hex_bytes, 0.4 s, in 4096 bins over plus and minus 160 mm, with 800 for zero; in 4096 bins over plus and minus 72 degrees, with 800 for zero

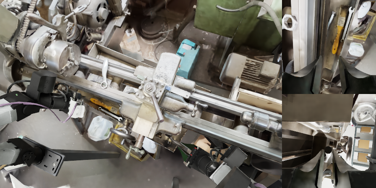R 27 816 25, -46 78 43, -57 11 -81, 16. L -367 732 206, 59 80 12, -24 31 -92, 32. Camera 748, -16 94 29, 99 17 0

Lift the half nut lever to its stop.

7E37F269B833A987B0FFFB2C5377E993076E4E5799
